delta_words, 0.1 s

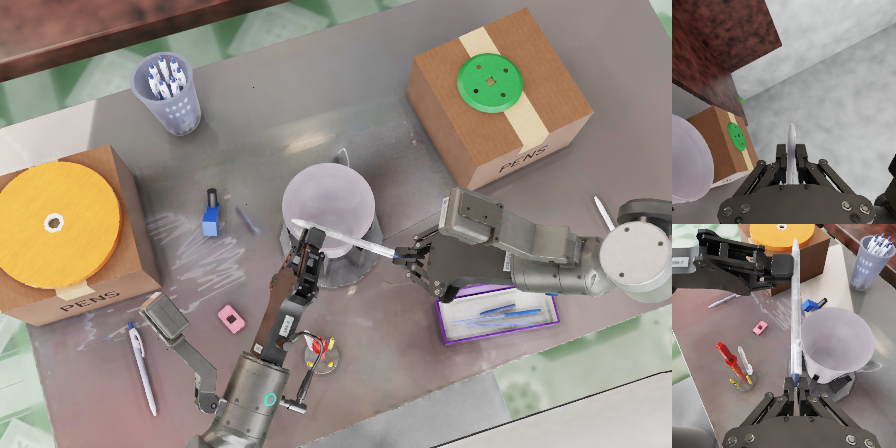R 73 799 194, -80 57 17, 21 0 98, 4. L -25 753 207, 35 -12 93, 37 -89 -26, 9. Camera 1045, 0 96 28, 100 0 0

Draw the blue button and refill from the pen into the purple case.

R right 8 down 3 near 2 tipaway 0 close 4 L left 9 up 4 away 2 tipaway 0 close 9
